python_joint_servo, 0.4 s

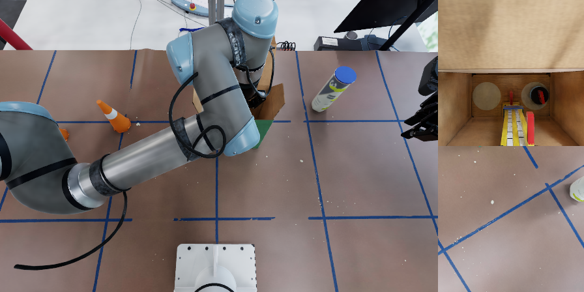R joints 70 -87 134 -116 131 -30, 409 -508 320, 0 0 -100, 86 -52 0, 41. L joints -37 -161 -77 -72 -115 -61, 508 -75 250, 0 0 -100, -3 -100 0, 33. Camera 188 -8 796, 35 -1 -94, -2 -100 1
right.servo_j([1.216, -1.522, 2.335, -2.030, 2.278, -0.531])
right.gripper.move(0.041)
left.servo_j([-0.653, -2.809, -1.351, -1.252, -2.013, -1.071])
left.gripper.move(0.033)

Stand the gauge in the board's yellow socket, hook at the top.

right.servo_j([1.216, -1.521, 2.335, -2.031, 2.278, -0.531])
right.gripper.move(0.040)
left.servo_j([-0.648, -2.801, -1.354, -1.255, -2.010, -1.075])
left.gripper.move(0.000)
